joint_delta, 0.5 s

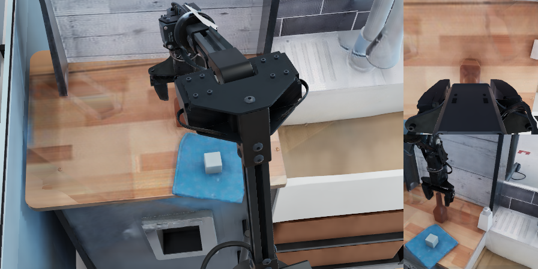R joints 13 20 17 2 53 8, 328 75 87, 2 0 -100, 6 -100 0, 55. Camera -187 85 856, 49 -3 -87, -6 -100 0

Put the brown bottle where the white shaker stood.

R502505498502506500497
